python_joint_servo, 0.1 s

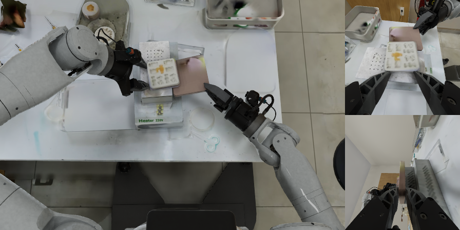R joints -103 -52 75 -109 118 25 8, 413 -67 139, 65 76 0, 0 0 -100, 15. L joints 156 38 -142 -97 -65 21 -43, 442 107 162, 9 -57 -82, -99 -16 0, 52. Camera 93 26 1042, 26 0 -97, 1 -100 0
right.servo_j([-1.795, -0.916, 1.312, -1.903, 2.053, 0.434, 0.134])
right.gripper.move(0.015)
left.servo_j([2.723, 0.665, -2.470, -1.691, -1.135, 0.367, -0.743])
left.gripper.move(0.052)

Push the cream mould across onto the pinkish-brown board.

right.servo_j([-1.798, -0.917, 1.308, -1.905, 2.053, 0.432, 0.132])
right.gripper.move(0.000)
left.servo_j([2.740, 0.703, -2.487, -1.687, -1.159, 0.381, -0.716])
left.gripper.move(0.051)
